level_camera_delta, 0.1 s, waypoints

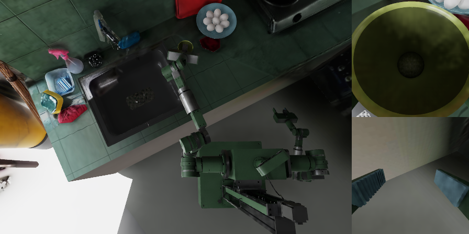R 849 1707 425, -1 66 75, 100 0 1, 86. L 50 1085 599, 10 77 63, 99 1 -17, 75. Base. Head 31 6. Camera 1131, 0 98 21, 100 0 0

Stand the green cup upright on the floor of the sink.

R499500500500500500500 L500479501501501500488 B500500500
